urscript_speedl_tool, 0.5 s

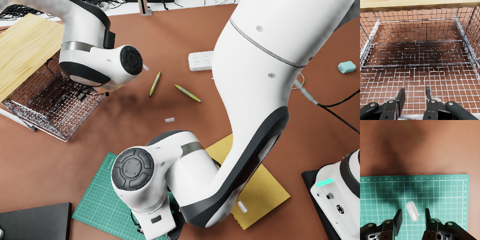R -83 691 126, 1 100 0, -35 0 -94, 40. L -351 614 518, -65 68 33, 46 1 89, 35. Camera 716, -2 85 53, 100 3 0

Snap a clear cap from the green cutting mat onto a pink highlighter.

speedl(in_tool([0.000, 0.000, 0.000, 0.00, 0.00, 0.00]), a=5) # right
rq_move(139) # right
speedl(in_tool([-0.007, 0.000, -0.008, 0.00, 0.00, 0.00]), a=5) # left
rq_move(151) # left
